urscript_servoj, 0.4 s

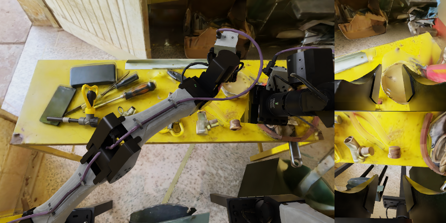R joints 1 76 61 -54 -7 8, 261 -281 129, 35 12 -93, -7 -99 -16, 50. L joints -53 155 136 4 -18 -23, 471 -255 114, 80 -56 -24, -48 -82 31, 41. Camera 96 -5 613, 38 -4 -92, -5 -100 3
servoj([0.0244, 1.3218, 1.0560, -0.9385, -0.1138, 0.1357]) # right
rq_move(107) # right
servoj([-0.9250, 2.7076, 2.3819, 0.0685, -0.3094, -0.4055]) # left
rq_move(135) # left

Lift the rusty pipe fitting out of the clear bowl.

servoj([-0.0063, 1.1801, 1.0791, -1.0508, -0.1247, 0.0980]) # right
servoj([-0.9384, 2.3998, 1.9944, 0.2449, -0.3523, -0.3776]) # left
rq_move(132) # left
